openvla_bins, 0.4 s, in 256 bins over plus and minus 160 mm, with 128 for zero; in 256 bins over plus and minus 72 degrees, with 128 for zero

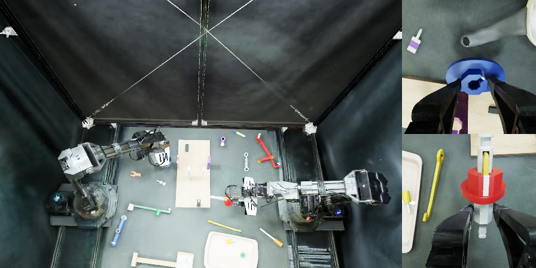R 150 286 1128, -51 37 78, 2 -90 44, 22. L -169 116 1250, -5 44 90, -22 -88 42, 34. Camera 1249, 2 -43 -90

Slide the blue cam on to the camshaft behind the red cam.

128 128 128 128 128 128 0 128 128 128 129 128 128 0
